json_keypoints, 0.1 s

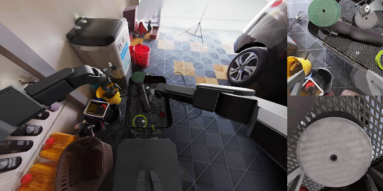R 540 -79 34, 12 -3 -99, 83 -54 11, 94. L 557 199 213, 32 -47 -82, -84 -54 -1, 99. Base. Camera 218 25 656, 50 1 -87, 0 -100 -1
{"right": {"points": [525.7, -75.6, 153.0, 492.6, -47.6, 27.4, 587.6, -109.6, 40.4]}, "left": {"points": [518.9, 255.9, 312.0, 506.9, 166.5, 213.0, 606.6, 231.3, 213.9]}, "base": [0.0, 0.0, 0.000]}

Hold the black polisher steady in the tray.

{"right": {"points": [525.4, -75.6, 151.9, 496.5, -50.6, 26.8, 583.0, -107.1, 38.7]}, "left": {"points": [518.8, 255.8, 312.0, 506.4, 166.1, 213.0, 607.0, 231.4, 213.8]}}
